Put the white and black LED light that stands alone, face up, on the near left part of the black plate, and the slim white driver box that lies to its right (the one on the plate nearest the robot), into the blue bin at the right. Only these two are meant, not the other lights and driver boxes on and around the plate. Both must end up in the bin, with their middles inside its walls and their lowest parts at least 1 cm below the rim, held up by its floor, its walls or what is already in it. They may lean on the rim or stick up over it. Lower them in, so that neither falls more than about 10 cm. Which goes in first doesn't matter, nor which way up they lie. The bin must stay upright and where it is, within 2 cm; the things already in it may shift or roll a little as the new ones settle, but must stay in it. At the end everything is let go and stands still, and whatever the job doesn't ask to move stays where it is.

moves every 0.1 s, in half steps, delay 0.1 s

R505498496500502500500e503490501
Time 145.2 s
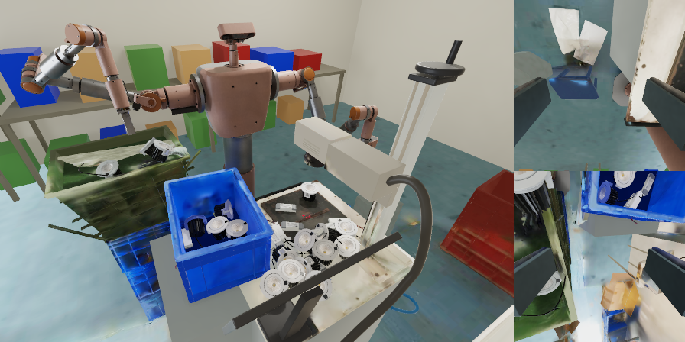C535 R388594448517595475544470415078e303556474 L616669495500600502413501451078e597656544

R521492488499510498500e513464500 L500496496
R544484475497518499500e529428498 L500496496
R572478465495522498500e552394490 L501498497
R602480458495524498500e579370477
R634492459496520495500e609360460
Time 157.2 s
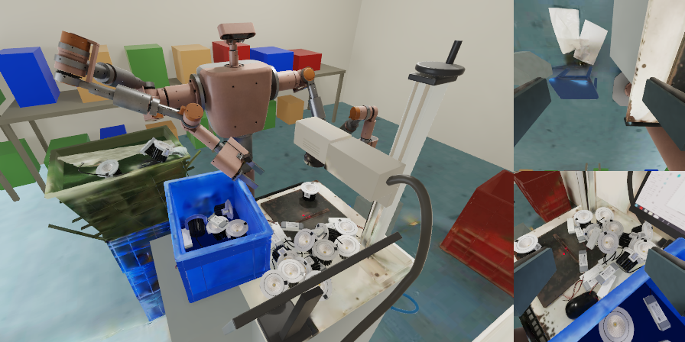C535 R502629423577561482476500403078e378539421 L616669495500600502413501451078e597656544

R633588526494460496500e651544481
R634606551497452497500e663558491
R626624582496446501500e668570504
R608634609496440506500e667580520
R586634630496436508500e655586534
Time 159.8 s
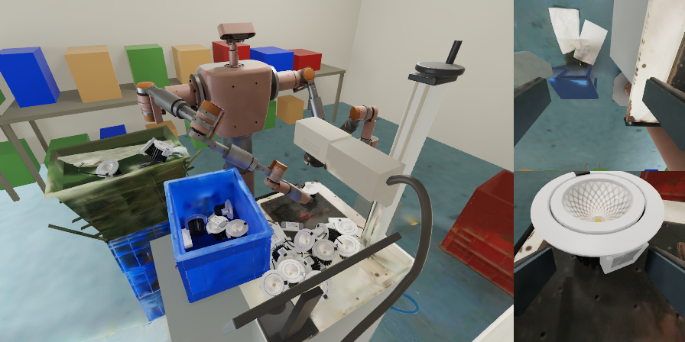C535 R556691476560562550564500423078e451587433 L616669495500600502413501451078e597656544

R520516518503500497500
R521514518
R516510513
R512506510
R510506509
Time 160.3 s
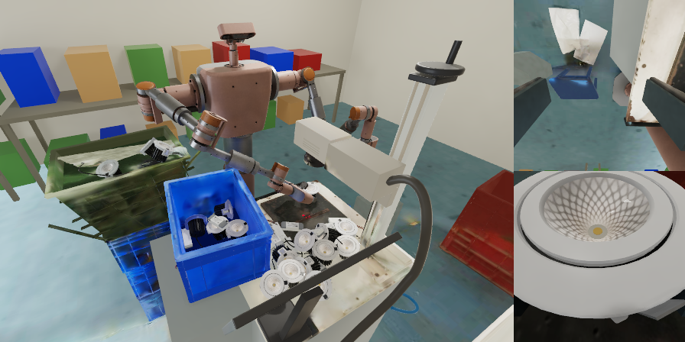C535 R560693479561561551565500424078e451595434 L616669495500600502413501451078e597656544

R507504506502500499460
R501502502502500499460
R500500500502500499460
R500500500500500500460
R500500500500500500460
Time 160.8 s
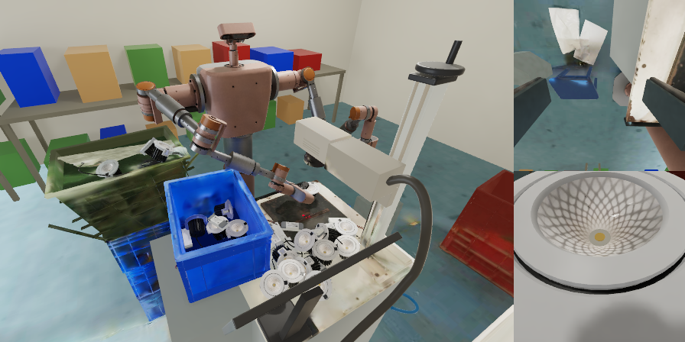C535 R561694480561560552565500424057e450598435 L616669495500600502413501451078e597656544

R500500500500500500460
R495480498
R492458495
R470432477498500501490
R453414464497498503490
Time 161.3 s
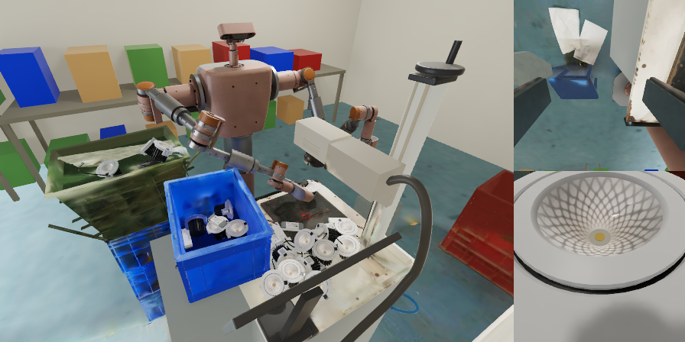C535 R559689480560561552565500424057e449592432 L616669495500600502413501451078e597656544

R438412453493498505490
R432416448491498505490
R427422446492496507490e438406470
R427426446490496508490e435412475
R425428442490496508490
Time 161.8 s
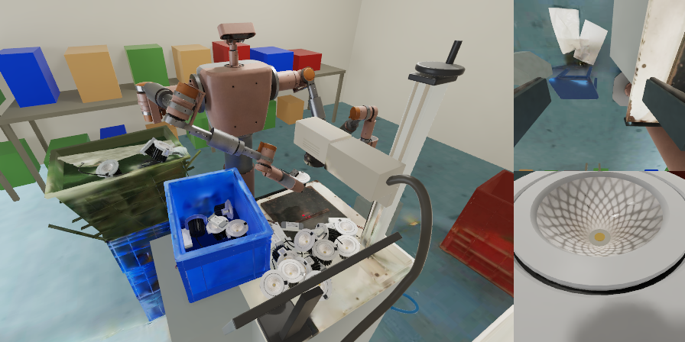C535 R542669468556567550567500425057e436568424 L616669495500600502413501451078e597656544

R426426444492498507490
R424430443492498507490
R422432444492498507490
R421434442492498507490
R423434441492498507490
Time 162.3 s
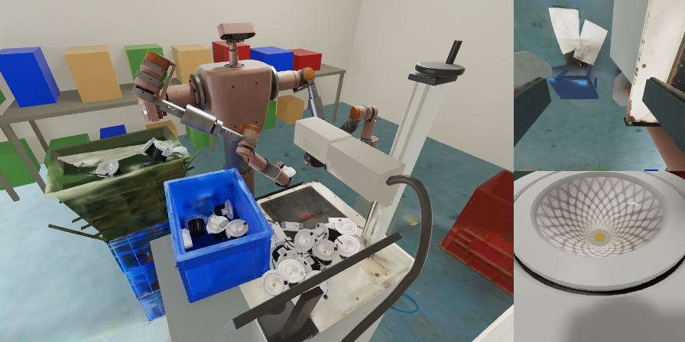C535 R523652455549574546569499428057e419548422 L616669495500600502413501451078e597656544

R422434444492498507490
R422434444492498507490
R421434442492498507490
R421434442492498507490
R421434442492498507490
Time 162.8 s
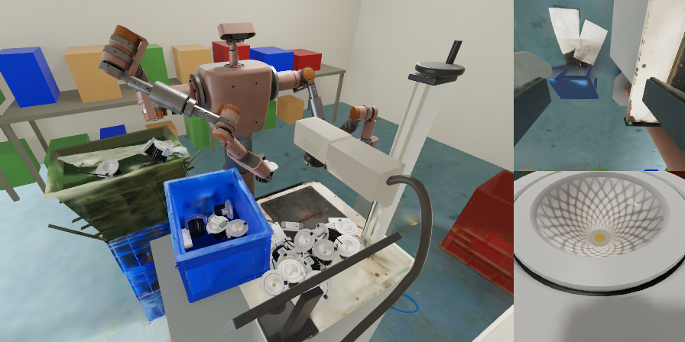C535 R502636441542580543571500429057e402533425 L616669495500600502413501451078e597656544

R421436442492498507490
R421436442492498507490
R423434441492498507490
R424434443492498507490
R424434443492498507490
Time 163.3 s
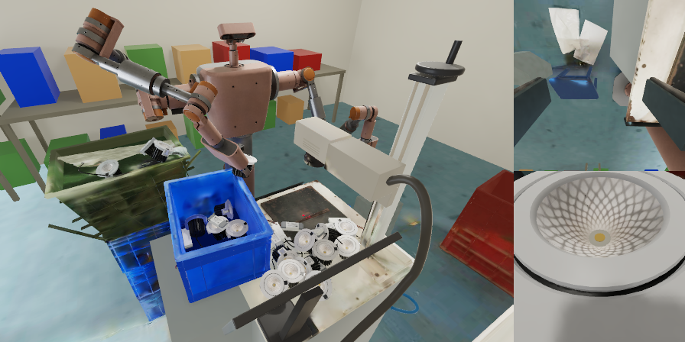C535 R482620427535586538573501432057e387525430 L616669495500600502413501451078e597656544

R453460466495498504490
R487486488e495488510
Re505492507
hold
hold
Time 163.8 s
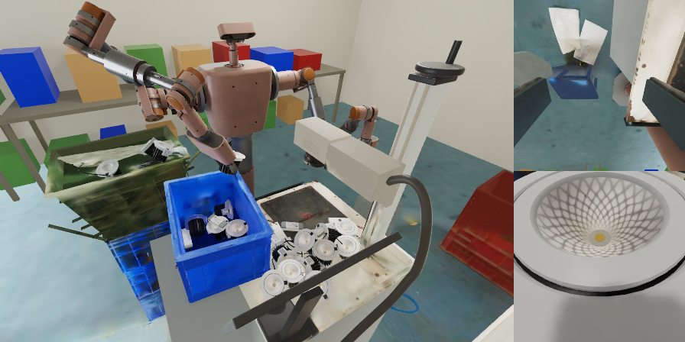C535 R474613421532588536574501433057e383522433 L616669495500600502413501451078e597656544

hold
R500524487494498502490e512502498
R497584456479488508490e543510489
R487656424463474516490e583526478
R476704405451456524490e617542472
R468720401446438528490e635558474
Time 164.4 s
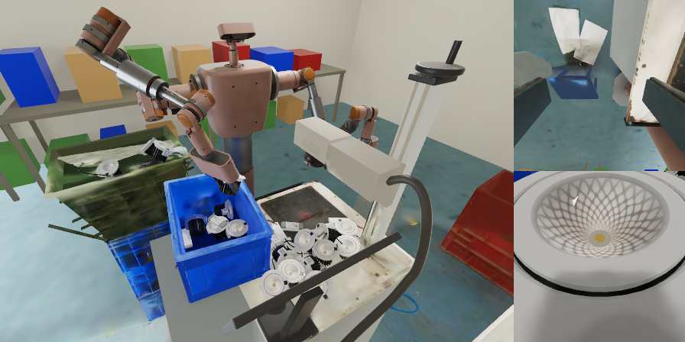C535 R473634410523595522583493444057e393525430 L616669495500600502413501451078e597656544

R473706414450426527490e638570481
R482676439458422524490e624570490
R493634464470432517490e599562498
R499582485484454510490e562540501
R498534494493482505490e526518501
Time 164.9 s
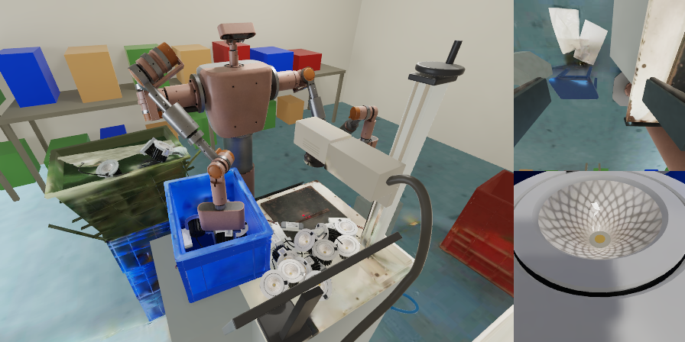C535 R469677393502600492600498504057e421539427 L616669495500600502413501451078e597656544

R499506498
hold
hold
hold
hold
R500500500501500502522
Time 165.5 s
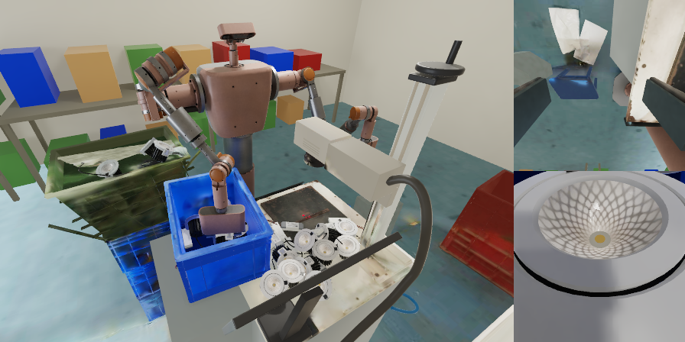C535 R469680392501599490600500509057e424541427 L616669495500600502413501451078e597656544

R500500500500500500522
R500500500500500500516
hold
hold
hold
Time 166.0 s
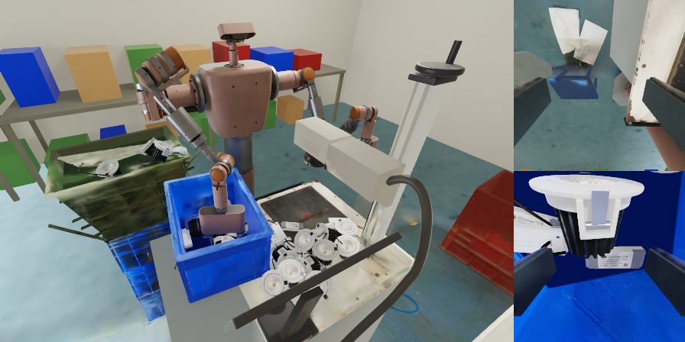C535 R469680392501599490600500509078e424541427 L616669495500600502413501451078e597656544

hold
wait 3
R500476496
R501452491
R502420489
R504400488
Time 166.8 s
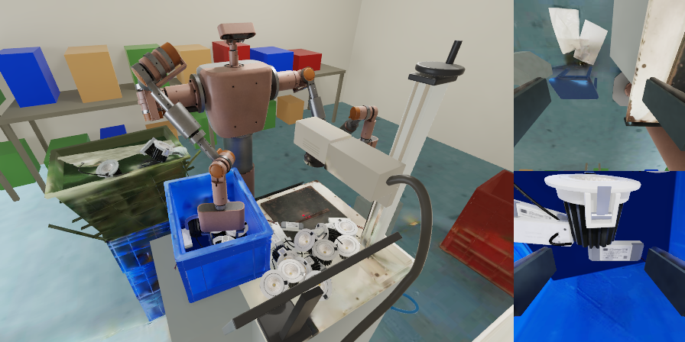C535 R469673391500599490600501509078e421538428 L616669495500600502413501451078e597656544

R505386490e449448517
R503380490e447448519
R504376492
R504376492
R504386494
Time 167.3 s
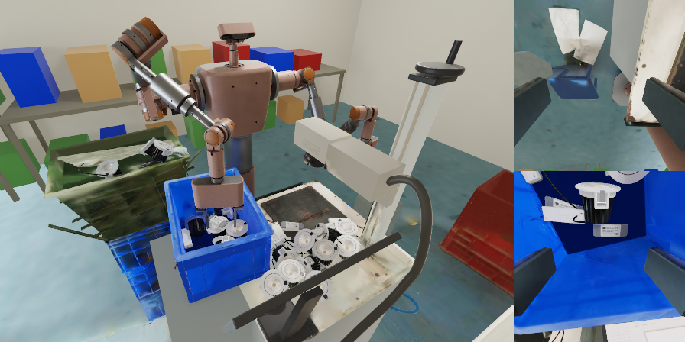C535 R469645389500599490600501509078e411525433 L616669495500600502413501451078e597656544

R503398497
R504442499
R504480499
hold
hold
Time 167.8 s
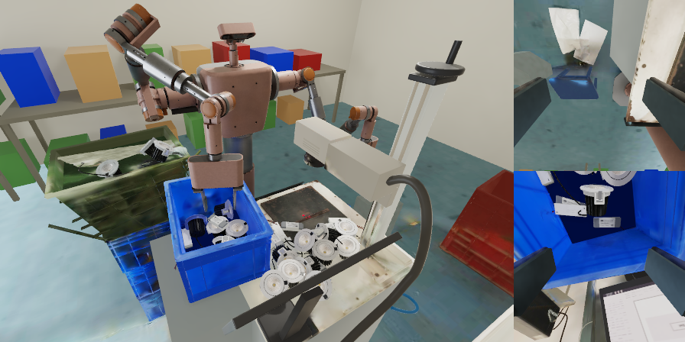C535 R469628388500599489600500509078e407519437 L616669495500600502413501451078e597656544

hold
hold
hold
hold
hold
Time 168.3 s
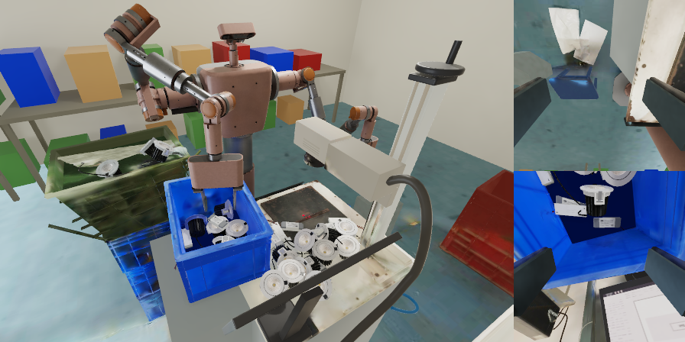C535 R469628388500599489600500509078e407519437 L616669495500600502413501451078e597656544

hold
hold
hold
hold
hold
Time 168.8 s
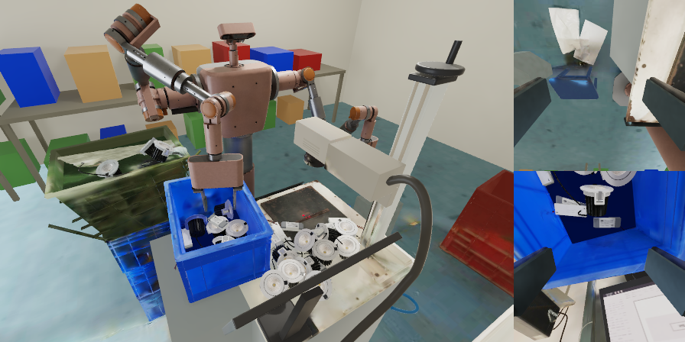C535 R469628388500599489600500509078e407519437 L616669495500600502413501451078e597656544

done
